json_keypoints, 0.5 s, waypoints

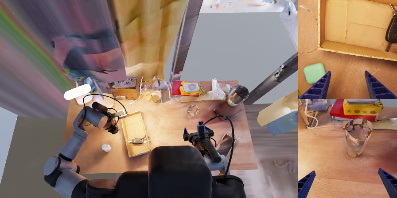R 346 -217 125, 81 12 -57, 14 -99 -1, 103. L 373 245 107, 11 -28 -95, -92 -39 1, 57. Camera 67 40 1239, 39 1 -92, -2 -100 -2
{"right": {"points": [248.5, -231.5, 193.8, 337.0, -156.1, 125.5, 354.4, -278.3, 124.5]}, "left": {"points": [359.4, 278.9, 221.1, 337.1, 230.1, 107.1, 408.1, 259.9, 106.4]}}

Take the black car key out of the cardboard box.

{"left": {"points": [288.7, 174.7, 227.7, 251.8, 135.6, 113.9, 327.6, 139.0, 113.4]}}
